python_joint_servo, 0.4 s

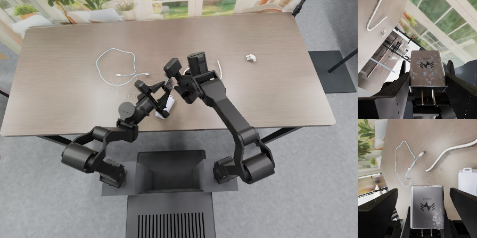R joints 20 85 65 -23 -23 69, 363 -18 189, 49 60 -63, -40 -49 -78, 69. L joints -23 94 22 78 24 -131, 337 5 181, 68 -72 10, 41 49 77, 39. Camera -34 -29 837, 34 -2 -94, -3 -100 1
right.servo_j([0.347, 1.479, 1.131, -0.408, -0.409, 1.211])
right.gripper.move(0.069)
left.servo_j([-0.401, 1.644, 0.380, 1.367, 0.414, -2.289])
left.gripper.move(0.039)

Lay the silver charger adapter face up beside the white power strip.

right.servo_j([0.355, 1.494, 1.132, -0.395, -0.409, 1.213])
right.gripper.move(0.024)
left.servo_j([-0.402, 1.643, 0.381, 1.364, 0.408, -2.281])
left.gripper.move(0.024)
